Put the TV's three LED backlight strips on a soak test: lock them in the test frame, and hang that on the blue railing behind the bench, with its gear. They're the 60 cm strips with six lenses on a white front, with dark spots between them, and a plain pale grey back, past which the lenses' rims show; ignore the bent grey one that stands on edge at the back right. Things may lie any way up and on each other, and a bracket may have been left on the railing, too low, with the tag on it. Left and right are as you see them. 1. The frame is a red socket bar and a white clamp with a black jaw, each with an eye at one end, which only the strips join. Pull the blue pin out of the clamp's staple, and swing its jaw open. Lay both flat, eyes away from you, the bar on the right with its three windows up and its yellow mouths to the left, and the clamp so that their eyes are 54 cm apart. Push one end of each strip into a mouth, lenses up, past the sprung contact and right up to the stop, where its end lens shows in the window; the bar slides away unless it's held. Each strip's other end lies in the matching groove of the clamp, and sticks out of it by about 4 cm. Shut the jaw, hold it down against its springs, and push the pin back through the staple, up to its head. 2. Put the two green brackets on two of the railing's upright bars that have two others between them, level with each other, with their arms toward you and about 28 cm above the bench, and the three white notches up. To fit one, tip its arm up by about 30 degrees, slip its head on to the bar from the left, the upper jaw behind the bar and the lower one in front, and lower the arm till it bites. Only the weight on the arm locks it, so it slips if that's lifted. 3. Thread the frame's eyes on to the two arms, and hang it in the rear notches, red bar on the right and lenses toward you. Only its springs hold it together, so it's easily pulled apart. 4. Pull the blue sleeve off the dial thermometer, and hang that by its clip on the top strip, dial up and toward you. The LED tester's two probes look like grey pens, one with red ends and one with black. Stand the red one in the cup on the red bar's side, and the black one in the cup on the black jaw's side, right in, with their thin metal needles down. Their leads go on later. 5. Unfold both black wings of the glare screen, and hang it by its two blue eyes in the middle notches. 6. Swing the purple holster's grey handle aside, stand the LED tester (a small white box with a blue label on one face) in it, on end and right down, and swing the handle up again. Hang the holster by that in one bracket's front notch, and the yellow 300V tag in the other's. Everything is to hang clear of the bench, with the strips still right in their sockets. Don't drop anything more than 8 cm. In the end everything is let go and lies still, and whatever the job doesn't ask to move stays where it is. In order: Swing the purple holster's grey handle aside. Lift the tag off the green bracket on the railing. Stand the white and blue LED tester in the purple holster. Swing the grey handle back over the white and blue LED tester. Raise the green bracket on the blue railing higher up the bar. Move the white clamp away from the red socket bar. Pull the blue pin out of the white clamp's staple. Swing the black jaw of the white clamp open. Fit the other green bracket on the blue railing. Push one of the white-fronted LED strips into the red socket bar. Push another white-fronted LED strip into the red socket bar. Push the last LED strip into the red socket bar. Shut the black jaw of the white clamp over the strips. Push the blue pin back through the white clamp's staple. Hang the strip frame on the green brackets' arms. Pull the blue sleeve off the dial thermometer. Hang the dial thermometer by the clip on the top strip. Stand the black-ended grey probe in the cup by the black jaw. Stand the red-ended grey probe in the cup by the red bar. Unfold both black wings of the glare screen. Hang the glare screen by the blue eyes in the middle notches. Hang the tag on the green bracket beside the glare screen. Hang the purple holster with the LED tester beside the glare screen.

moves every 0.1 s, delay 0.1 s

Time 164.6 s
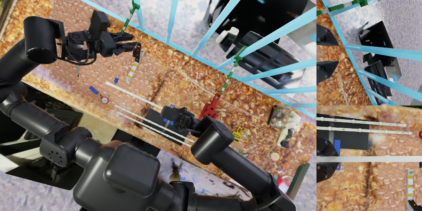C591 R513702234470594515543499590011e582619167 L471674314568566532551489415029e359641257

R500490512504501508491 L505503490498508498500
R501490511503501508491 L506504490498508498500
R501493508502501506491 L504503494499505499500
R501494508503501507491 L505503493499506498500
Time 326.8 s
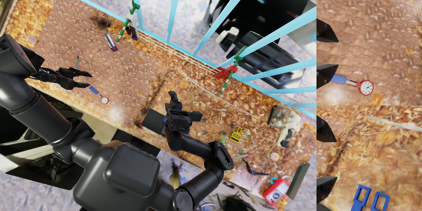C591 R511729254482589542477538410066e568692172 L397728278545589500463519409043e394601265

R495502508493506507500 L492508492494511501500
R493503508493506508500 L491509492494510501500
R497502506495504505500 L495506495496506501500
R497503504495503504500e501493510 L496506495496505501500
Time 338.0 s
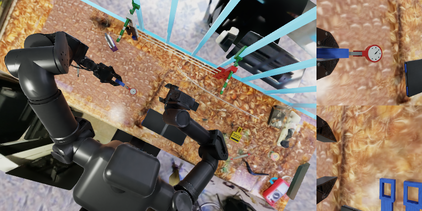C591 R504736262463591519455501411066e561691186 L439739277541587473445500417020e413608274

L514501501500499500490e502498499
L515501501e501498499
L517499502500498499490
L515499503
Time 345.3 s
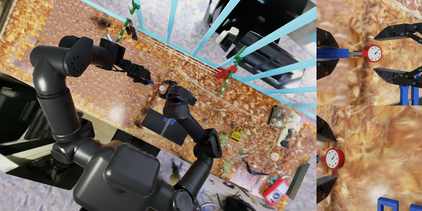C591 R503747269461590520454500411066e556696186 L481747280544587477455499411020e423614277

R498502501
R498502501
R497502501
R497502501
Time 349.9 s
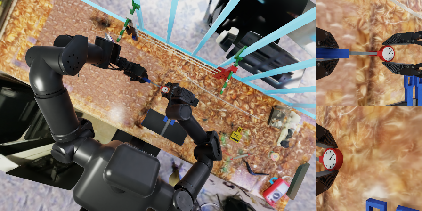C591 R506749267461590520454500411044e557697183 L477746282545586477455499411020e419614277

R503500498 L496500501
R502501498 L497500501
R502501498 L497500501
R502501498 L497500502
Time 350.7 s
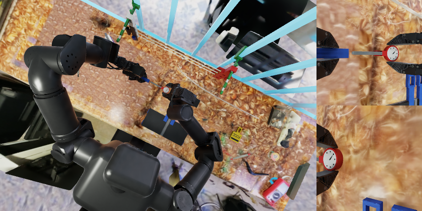C591 R508749267461590520454500411044e558697182 L475746283545586477455499411020e418614277

hold
L499501500500500500517
L499501500500499500517
L499500500500499500515
L499500499500500501506
hold
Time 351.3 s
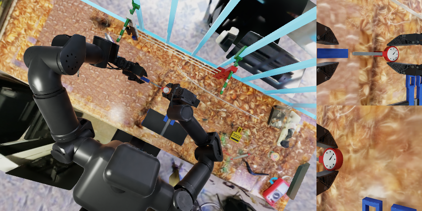C591 R508749267461590520454500411044e558697181 L475746283545586477455500411035e418614277

hold
hold
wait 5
R504484503505496496490 L494488503
R508468507509492492490 L487476506
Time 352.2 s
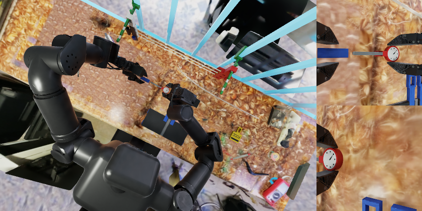C591 R508748266462590520455501411044e558696182 L475746283544587477455499411035e418613277

R508470508509492491490 L485479506502501499500
R506482506507494493490 L487488502503502499500
R504489504505495495490 L486494498502502500500
R505489505505495495490 L486494498502502501500e486494495
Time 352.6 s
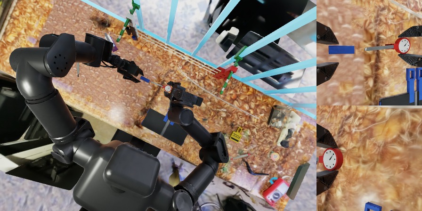C591 R511739269469591527465515408044e563691183 L468739283543587477452501412035e413608274

R505490504504496495490e510487503 L488495499e486495496
R504491504504496495490e510486503 L490495500502502500500
R505490505505496494490 L487497501503504500500
R505490504505495494490 L486497501503504500500
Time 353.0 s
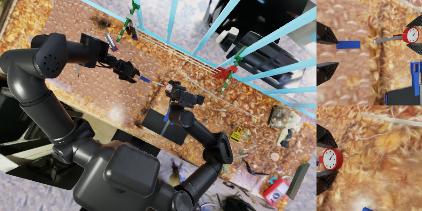C591 R512735270473591530471523407044e566687183 L463738283541589478448503414035e409605272

R505491504505495494490 L485497502502503500500
R505492504504496495490 L487497501502502500500
R504492504504496495490 L487498502502503501500
R505491505504496495490 L486497502503504501500
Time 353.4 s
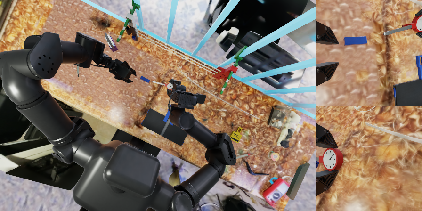C591 R514732272478591534479530407044e569684183 L457737283539590479444505417035e407604271

R505491504505496494490 L485497503503503501500
R505491504505495494490e509485502 L485497503503503500500e488497496
R503492504504495495490e508484503 L487498502502503500500e488499497
R506491505504496494490 L488498502502503500500
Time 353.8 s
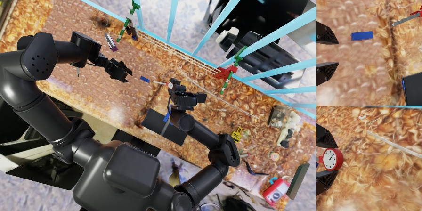C591 R516728273482590538487537408044e571680183 L452736284537591481440507420035e404602269

R505492504504496494490 L486499503503503501500
R505492504504496494490 L486498504503503501500
R505492505504495494490 L486498502502504501500
R504492504503496494490 L487498502502503500500
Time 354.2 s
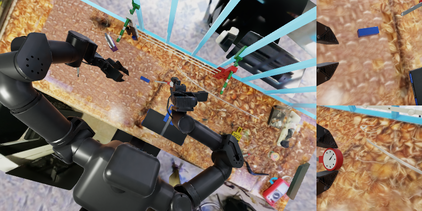C591 R517726274486590542494541409044e573677184 L447736285534592482436509424035e402602268

R505492504503496494490e505486503 L486499504502503500500
R504492504504496494490 L486499504503504501500
R506491505504496494490 L485499504503504501500
R505492505504495494490 L485498504502503501500e488499496
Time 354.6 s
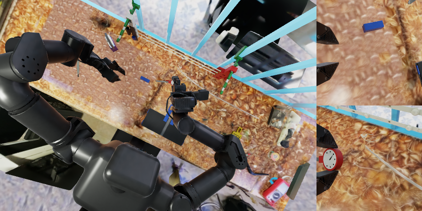C591 R519723276490589545503546411044e574673184 L441736285532593483432510428035e400601267

R505492505504496494490 L487498504502503501500e487500496
R505493504503496494490 L488499505503503500500
R504493504503496494490 L486499504503504501500
R505492504504496493490 L485499504502503501500
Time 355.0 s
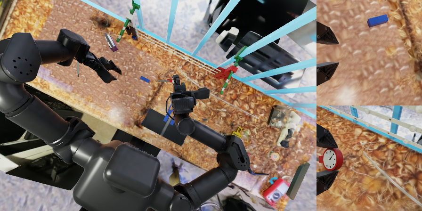C591 R520720278494587549511549414044e576670185 L435735286530594484427511432035e396600266

R505493504503496493490e504485503 L486498504502503501500
R504494503503496494490e504485503 L486499504502503501500
R505492505503496494490 L487499504502504500500
R505492504503496493490 L486499504502504500500
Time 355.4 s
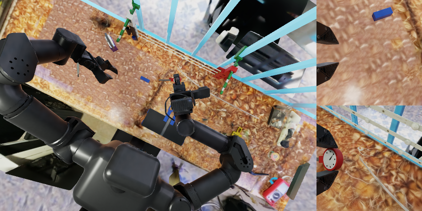C591 R522717279499585553521552417044e577665185 L429735288527595485423512437035e395600264

R506492505503496493490 L485499504503504501500
R505493504503496493490 L485499504503504501500
R505493504503496494490 L487499504502503501500
R505493504503496494490 L487500504502503501500
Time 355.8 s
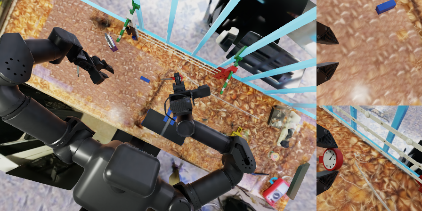C591 R524714281504583556531553421044e578662185 L423734289525596487419513442035e393600263

R506493505503497493490 L486500504502504501500e489502497
R505493505503496493490 L485499503502504501500e488502496
R504493504502496493490 L487499504502503501500
R505493504502497493490 L488499504502503501500
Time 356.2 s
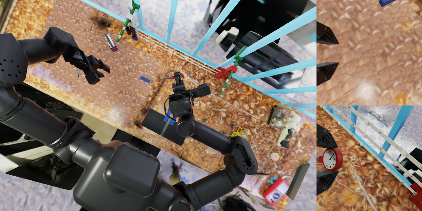C591 R526712282508580560539552424044e578659186 L417734290522597488416513447035e390600262

R505493505503497493490 L487500504502504501500
R505493505503496493490 L486500503502504501500
R505493505502496493490e501486502 L485500503501504501500
R506492505503497493490e501485502 L485500503501504501500
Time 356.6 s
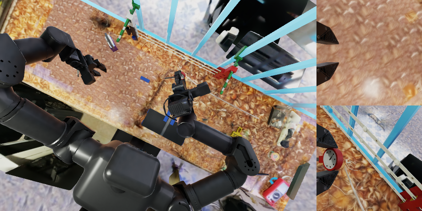C591 R527709284512577563548551428044e579656186 L412734291519598489412512453035e389600262

R506492505503497493490 L486500504502503501500
R504494505502496493490 L487500503502503501500
R504493505502496493490 L486500504502504501500
R506493506502497493490 L485500504501504501500e490503497
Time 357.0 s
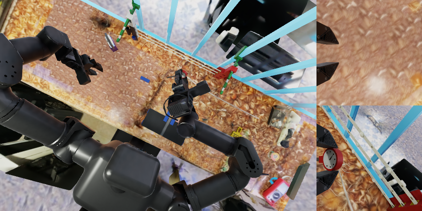C591 R529707285516574566556548432044e579652186 L406734293517598491410512459035e387600261

R506493506502497492490 L485500504501504501500e490503497
R505493505502497493490 L487500503502503501500
R505494505502497493490 L487500503502503501500
R506493505502497493490 L486501503502504501500
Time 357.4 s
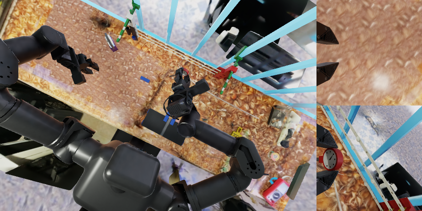C591 R531704287520570568563544436044e579649187 L401734294514599492407511464035e384601260

R506493505502497492490 L486501504501504501500
R506492506503497492490 L486501503501504501500
R506494505502498493490 L486501503501504501500
R506495505501498493490e498487504 L486501502501504501500
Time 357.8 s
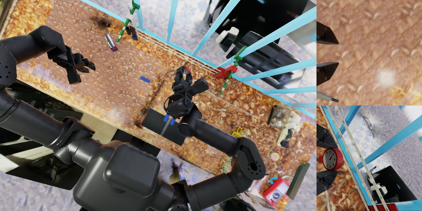C591 R533702289523566571569540440044e579646187 L396735295512599493405510470035e383601260

R505494506502497492490e498486504 L486501504502504501500
R506492507502497492490 L485501503501504502500
R506493506502497492490 L485501503501504502500
R506493506502498493490 L487502503501503501500
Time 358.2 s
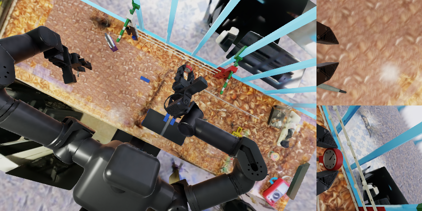C591 R535699291527562574576534444044e578642188 L389735297509599495403508477035e382602259

R505494505501498493490 L487502502501503501500
R506493506501498492490 L485502502501504501500
R506492507502497492490 L485502503501504502500e491505498
R506493506502497492490 L485503503501504502500
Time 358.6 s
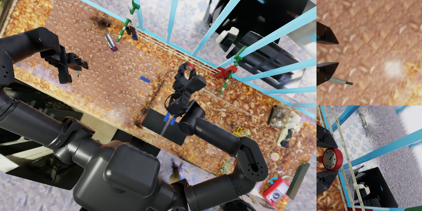C591 R536697293531558576581527447044e577640189 L384736298506600496402506483035e380603259

R506494505502498492490 L488502503501504501500
R506494506501498492490 L488503502501503501500
R506495506501498493490e496488504 L487503502501503501500
R506493507501499493490 L488504503501503501500
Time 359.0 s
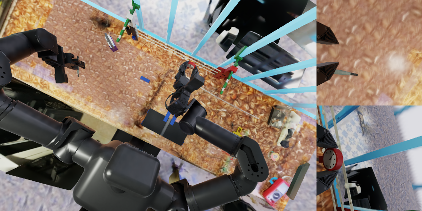C591 R538695294534553578584519450044e577637190 L379737299504600498401504488035e378604259

R505494506501499494490 L489503503501503501500
R504494506502498494490 L490503502500503501500
R505496505501498495490 L490503502500502501500
R504497504501499496490 L492503501500502501500
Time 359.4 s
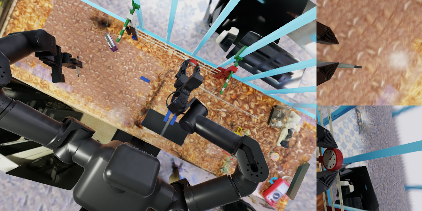C591 R540694296536550579587514452044e576635191 L375738301503600499400503492035e377606259

R504496505501500496490 L494504500
R504497505500499496490 L494505500500501501500
R504496505501499496490 L494505500
R505497505501500496490 L495504500500501500500
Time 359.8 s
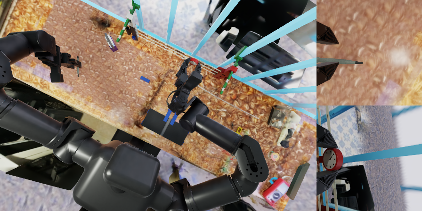C591 R541692298537548580588510453044e575634192 L373739301502600499400502494035e377607259

R504498505500500497490 L495504501501502500500
R504497505500499497490 L495504501
R503497504501499497490 L497503499
R503498503501500497490 L497503499
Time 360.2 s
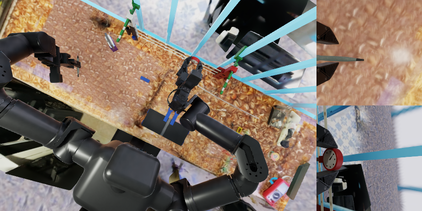C591 R542692299538546580588507454044e574633192 L372740301502600500400502496035e376608260

R503499503e496493503 L496503500500501501500
R503498503501500498490e496492503 L496503500
R503497503 L497503500
R502497503500499498490 L497503500
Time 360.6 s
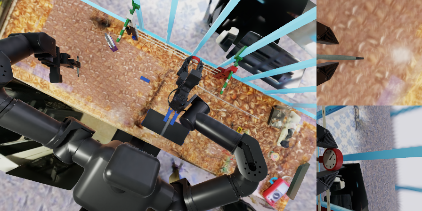C591 R543692300539545580589505454044e574631193 L371741302501600500400501497035e376608260

R502497504500499498490 L497502500
R503497503 L497502500500501500500
R503498503501500498490 L497502500
R503498503501500497490 L497503500
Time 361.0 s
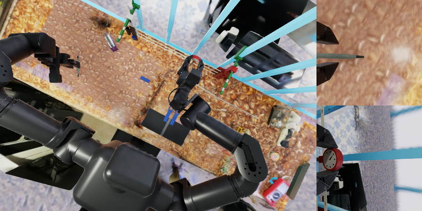C591 R543691301539544581589504455044e573630193 L370741302501600500400501498035e376609260

R502499503 L497503500
R502498503 L497503500500501501500
R503498503500499498490 L497502501
R502498503 L498502500
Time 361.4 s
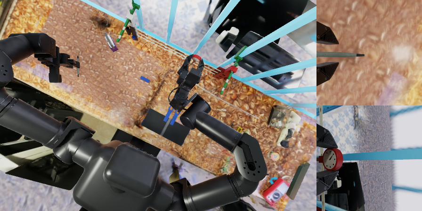C591 R543691301539543581589502455044e573630194 L369742302500600500400500499035e375609260

R503498502 L498502499
R502498501 L498501499
R502499501
hold
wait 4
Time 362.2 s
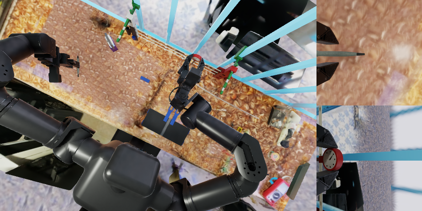C591 R544691302540543581590501456044e573630193 L369742302500600500400500499035e375609260

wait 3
R500500501 L500503500
R501500502 L500506500
R501500503 L501507501
R501500503 L500506501
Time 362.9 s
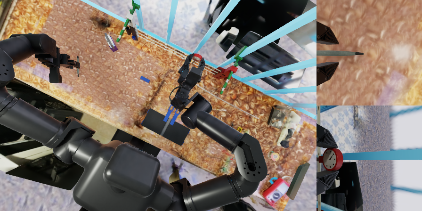C591 R545691303540543581589501455044e573630194 L368744302500600500400500499035e375611261

R500500503 L500505501
R500499503 L500505501
R500499502 L501504502
R500499502 L501504501
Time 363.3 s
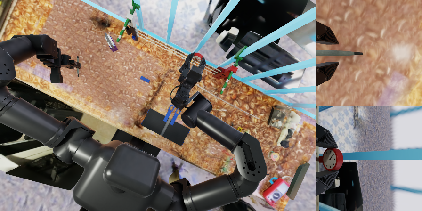C591 R545691303540543581589501455044e573630194 L368746302500600500400500499035e374612261

R499499502 L500503501
R499499502 L500503501
R499499502 L501503502
L501503502
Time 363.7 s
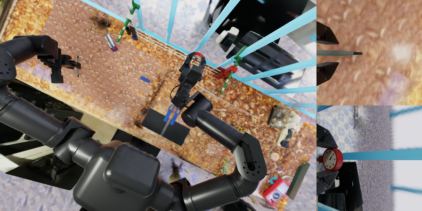C591 R546691304540543581589501455044e573630194 L368747302500600500400500499035e374613262

R499499502 L500502501
R499500502 L500502501
L501503501
R499500501 L501503501
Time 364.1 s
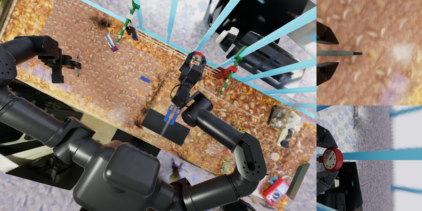C591 R546691305540543581589501455044e572630194 L368748302500600500400500499035e374614262

R499500501 L501502501
R500500502 L500502502
L500502502
L500503501
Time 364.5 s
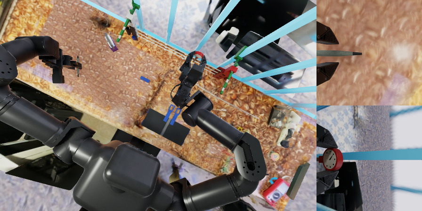C591 R546691305540543581589501455044e572630194 L368749302500600499400500499035e374615262

R499500501 L501503501
L501501501
L501500502
hold
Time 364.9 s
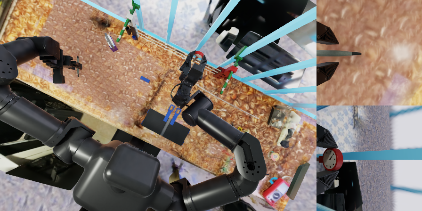C591 R546690305540543581590501455044e572630194 L369750302500600500400500499035e373615262

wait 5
L500500500500500500464
L500500500500500500464
L500500500500500500475
L500500500500500500490
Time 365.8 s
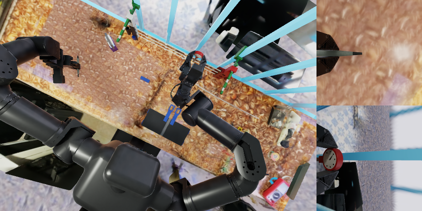C591 R546691305540543581590501455044e572630194 L369750302500600500400500499011e373615263

L500500500500500500490
L500500500500500500490
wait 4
R500501500
R500502500
R500502500
R500502500
R500502500
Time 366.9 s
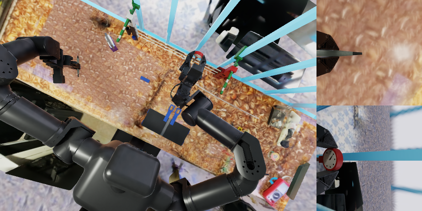C591 R546691305540543581590501455044e572630195 L369750302500600500400500499011e373615263

R500502500
R501503500
R501503500
R501503500
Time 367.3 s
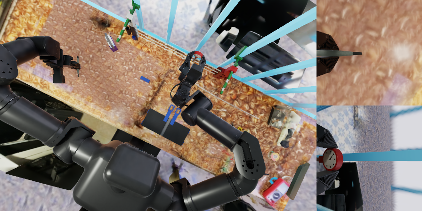C591 R546692306540543581590501456044e572631195 L369750302500600500400500499011e373615263

R500503500
R501503500
R501502500
R501502499
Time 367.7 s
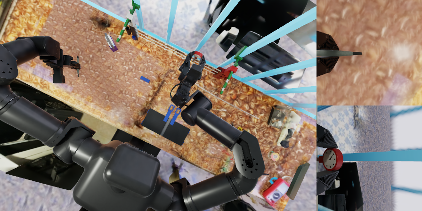C591 R546693306540543581590501456044e572631195 L369750302500600500400500499011e373615263

R500502499
R500503499
R500504499
R501504499
